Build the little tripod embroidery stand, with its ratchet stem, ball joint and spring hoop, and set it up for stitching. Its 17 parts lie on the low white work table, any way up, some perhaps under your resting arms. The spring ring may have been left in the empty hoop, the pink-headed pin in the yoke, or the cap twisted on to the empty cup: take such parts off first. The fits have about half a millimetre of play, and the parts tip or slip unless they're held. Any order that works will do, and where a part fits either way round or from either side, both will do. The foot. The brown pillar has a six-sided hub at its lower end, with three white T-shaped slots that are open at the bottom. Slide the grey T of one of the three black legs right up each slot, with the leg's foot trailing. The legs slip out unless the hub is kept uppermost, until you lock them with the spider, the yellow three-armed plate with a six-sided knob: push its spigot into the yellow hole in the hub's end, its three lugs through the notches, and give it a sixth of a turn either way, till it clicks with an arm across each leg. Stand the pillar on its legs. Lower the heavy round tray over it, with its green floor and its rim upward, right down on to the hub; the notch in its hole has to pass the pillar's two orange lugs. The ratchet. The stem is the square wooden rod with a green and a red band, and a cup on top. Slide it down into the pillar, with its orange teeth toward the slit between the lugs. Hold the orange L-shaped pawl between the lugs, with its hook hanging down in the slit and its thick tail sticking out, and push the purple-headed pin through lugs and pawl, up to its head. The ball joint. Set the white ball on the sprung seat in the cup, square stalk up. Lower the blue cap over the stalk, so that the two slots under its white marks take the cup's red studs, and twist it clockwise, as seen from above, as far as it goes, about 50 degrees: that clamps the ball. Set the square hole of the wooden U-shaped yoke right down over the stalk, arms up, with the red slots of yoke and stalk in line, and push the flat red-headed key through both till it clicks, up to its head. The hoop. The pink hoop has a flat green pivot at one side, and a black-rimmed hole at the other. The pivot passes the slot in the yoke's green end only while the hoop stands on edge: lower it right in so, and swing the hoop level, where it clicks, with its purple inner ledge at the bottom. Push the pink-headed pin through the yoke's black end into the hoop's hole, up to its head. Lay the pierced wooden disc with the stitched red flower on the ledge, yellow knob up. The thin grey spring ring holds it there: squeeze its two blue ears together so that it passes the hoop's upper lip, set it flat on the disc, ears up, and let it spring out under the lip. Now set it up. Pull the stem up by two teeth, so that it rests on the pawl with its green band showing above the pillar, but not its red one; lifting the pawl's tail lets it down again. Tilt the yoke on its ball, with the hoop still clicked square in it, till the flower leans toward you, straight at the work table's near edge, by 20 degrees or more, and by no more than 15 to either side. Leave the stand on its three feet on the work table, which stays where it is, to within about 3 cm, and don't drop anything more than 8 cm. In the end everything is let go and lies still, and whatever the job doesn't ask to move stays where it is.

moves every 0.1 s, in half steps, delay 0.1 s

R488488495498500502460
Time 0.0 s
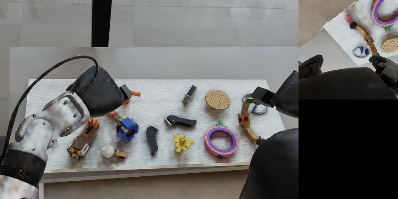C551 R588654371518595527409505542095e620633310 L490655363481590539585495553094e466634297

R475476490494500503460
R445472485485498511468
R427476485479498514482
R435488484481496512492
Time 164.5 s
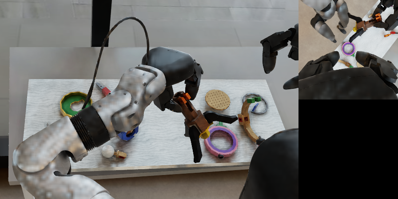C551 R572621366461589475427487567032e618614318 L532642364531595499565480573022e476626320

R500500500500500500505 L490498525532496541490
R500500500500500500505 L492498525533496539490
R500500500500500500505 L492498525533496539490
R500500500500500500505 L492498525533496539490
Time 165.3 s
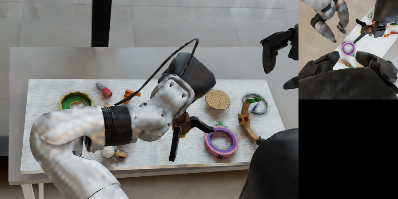C551 R572621366461589475427487567032e618614318 L533648366483595525576496565022e482620326

R500500500500500500505 L491504527535498537490
R500500500500500500505 L492496525528496525490
R500500500500500500505 L490496523521494512490
R500500500500500500505 L492494521516494503490
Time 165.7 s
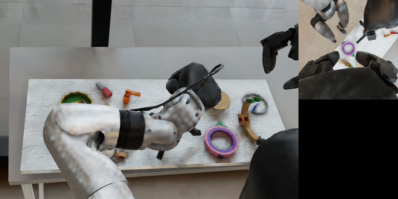C551 R572621366461589475427487567032e618614318 L532652367467588535577504563022e486619328

R500500500500500500505 L496494520516496501490
R500500500500500500505 L496496520514496501490
R500500500500500500505 L496496520514496501490
R500500500500500500505 L496496520514496501490
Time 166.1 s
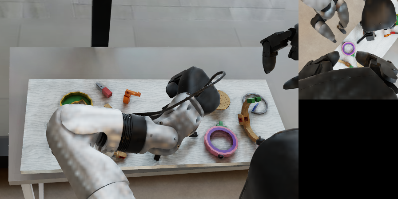C551 R572621366461589475427487567032e618614318 L532655367465586536577505563022e487620329

R500500500500500500505 L496490520514496499490
R500500500500500500505 L496484520514496497490e498510498
R500500500500500500505 L496482518512498497490
R500500500500500500505 L496480518512498497490
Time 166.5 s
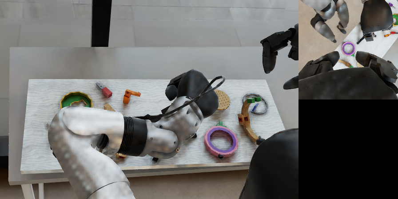C551 R572621366461589475427487567032e618614318 L532656368464586537577504564022e487622329

R500500500500500500505 L499480516510498499490
R500500500500500500505 L496480518510496497490
R500500500500500500505 L497482514508496497490
R500500500500500500505 L499486510506498499490
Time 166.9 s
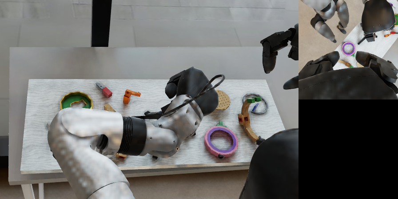C551 R572621366461589475427487567032e618614318 L532655369464585539576502565022e487622329

R500500500500500500505 L500494504
R500500500500500500505 L498496504
R500500500500500500505 L500496502
R500500500500500500505
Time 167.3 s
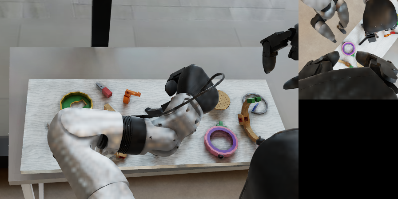C551 R572621366461589475427487567032e618614318 L532654370464584540576501565022e487622329

R500500500500500500505
R500500500500500500505
R500500500500500500505
R500500500500500500505 L500506498504500496490
R500500500500500500505 L498512498507500493490
R500500500500500500505 L498512500507500493490
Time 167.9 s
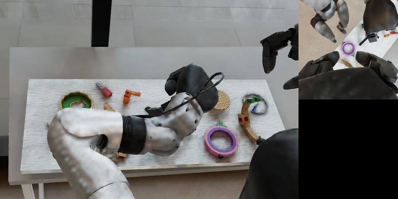C551 R572621366461589475427487567032e618614318 L532654370466584542576498565022e487623328

R500500500500500500505 L500514498505502494490
R500500500500500500505 L500512498505500494490
R500500500500500500505 L498512496
R500500500500500500505 L500510496504500496490
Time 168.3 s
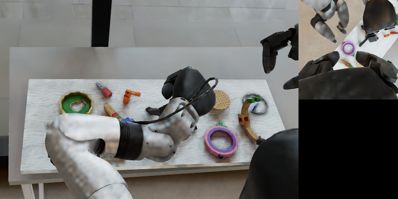C551 R572621366461589475427487567032e618614318 L531656370468584544575494566022e486625328

R500500500500500500505 L502508496
R500500500500500500505 L500508496
R500500500500500500505 L503508494
R500500500500500500505 L503508494
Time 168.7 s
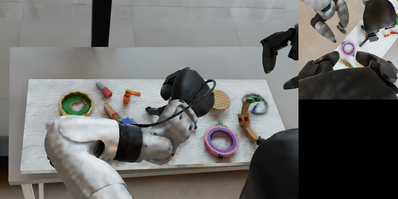C551 R572621366461589475427487567032e618614318 L531656370469583546575492565022e486625328

R500500500500500500505 L500508496
R500500500500500500505 L500508496
R500500500500500500505 L500508496
R500500500500500500505 L500506496
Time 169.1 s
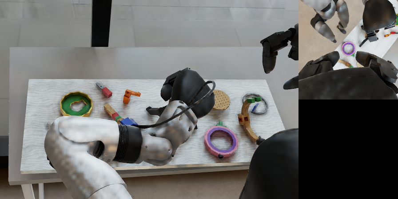C551 R572621366461589475427487567032e618614318 L531656370470583547576491565022e486626328

R500500500500500500505 L500506496
R500500500500500500505 L500506496
R500500500500500500505 L500506496
R500500500500500500505 L498506498
R500500500500500500505 L498504498
R500500500500500500505
R500500500500500500505
R500500500500500500505 L500500500500500500525
R500500500500500500505 L500500500500500500525
R500500500500500500505 L506488499500500500522
R500500500500500500505 L518466502506500497514
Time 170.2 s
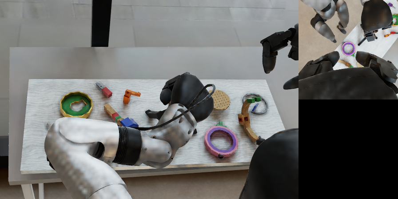C551 R572621366461589475427487567032e618614318 L531658369468584544576495565033e486626328

R500500500500500500505 L524452498506500497510
L528446497507498495508
L520456502507500495506
L510472505506500497505
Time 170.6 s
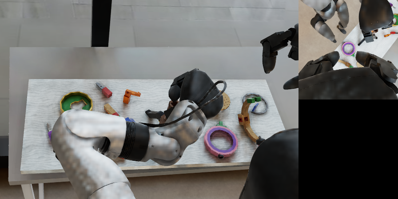C551 R572621366461589475427487567032e618614318 L535653367469585543576495565037e488623329

L501480508506498497505
L501484506506498499505
L501484506506500497505
L503482508508500497505
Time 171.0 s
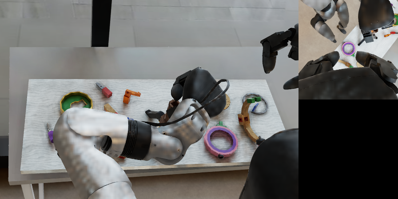C551 R572621366461589475427487567032e618614318 L535652367469585543576495565038e489623330

L503486506506500497505
L501490506506500499505
L502494504504500498505
L500496502502500500505
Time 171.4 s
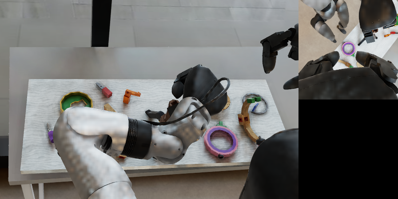C551 R572621366461589475427487567032e618614318 L536651368470584546576492565038e489622330

L500498502500500500505
L500498500500500500505
L500500500500500500505
hold
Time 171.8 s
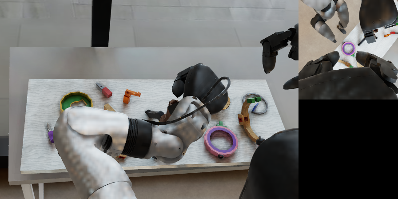C551 R572621366461589475427487567032e618614318 L536650368470583546576491565038e488622330

hold
L488494495497492492540
L477484490494486481540
L463486493491478471540
L454494494487474467533
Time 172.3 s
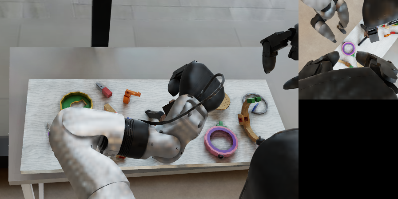C551 R572621366461589475427487567032e618614318 L532648368474587543570487570067e486623328

L450502499487472465524
L450502501489472465515
L449504505491472465510
L449504507491472465507
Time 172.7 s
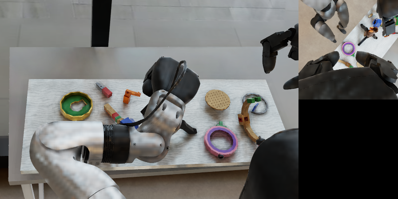C551 R572621366461589475427487567032e618614318 L523649368485593533553479583085e480626323

L449506507491472465506
L449508507493470465505
L447508509493468467505
L447510511493468467500
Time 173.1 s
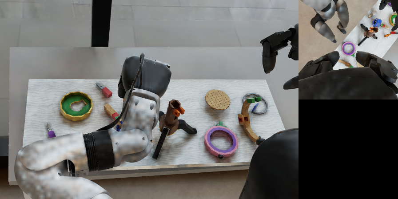C551 R572621366461589475427487567032e618614318 L514651369500596526532475591087e475631317

L445510513495466469500
L445512513495466469500
L445512513495466469500
L445516513493466469500
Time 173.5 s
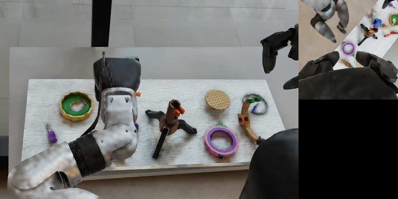C551 R572621366461589475427487567032e618614318 L504653372512596524507475597088e474635313

L447516513493464469500
L449518513493464471500
L449522511495464471500
L449524511495464471500
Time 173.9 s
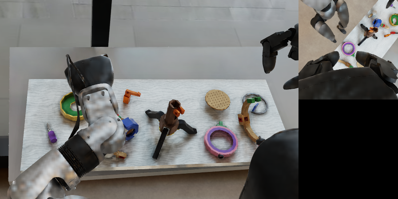C551 R572621366461589475427487567032e618614318 L494656374523594525482479596088e474639311

L449526513493464471500
L448524515492464473500
L449530513492462473500
L451534514492462475500
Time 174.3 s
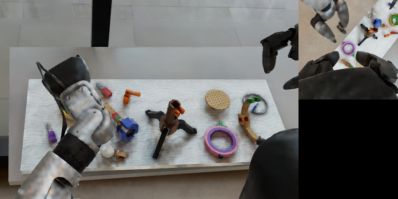C551 R572621366461589475427487567032e618614318 L486660378532590528458487590088e476642312

L457538512492466477500
L465536511492472481500
L473528512495478484500
L485516509497486490500
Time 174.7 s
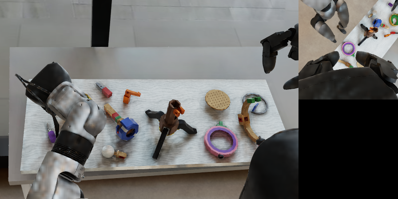C551 R572621366461589475427487567032e618614318 L478666380538587531440498580088e479645313

L497516508499494494500
L505516507498498498500
L507518507
L507516509500500498500
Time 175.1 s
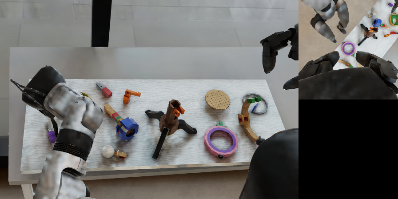C551 R572621366461589475427487567032e618614318 L477669381539587532436501576088e481646315

L509514509
L509514509500500498500
L507510507
L508506505
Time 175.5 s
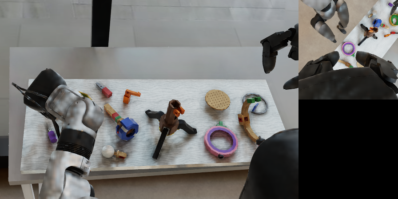C551 R572621366461589475427487567032e618614318 L477672382539586533434502575088e483646315

L510502503
L510500503
L510500503
L510498503
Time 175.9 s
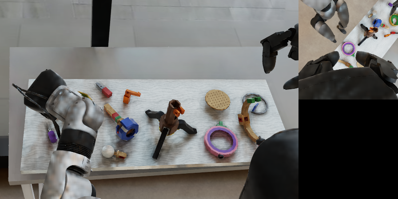C551 R572621366461589475427487567032e618614318 L477672382539586533434502575088e483646315

L510498503
L508498501
L506500501
hold
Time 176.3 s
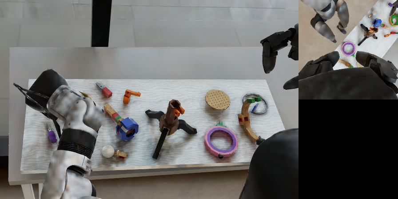C551 R572621366461589475427487567032e618614318 L478672382540586532435501576088e483646316

hold
hold
L504510504
L509522509500498502500
L507526509
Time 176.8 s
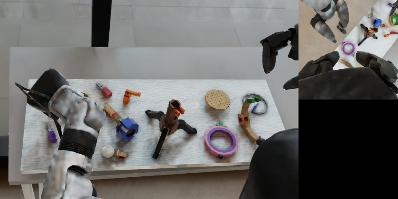C551 R572621366461589475427487567032e618614318 L479673383539586532435501576088e484647316

L505522509500496502500
L501514506
L501510506
L500506504
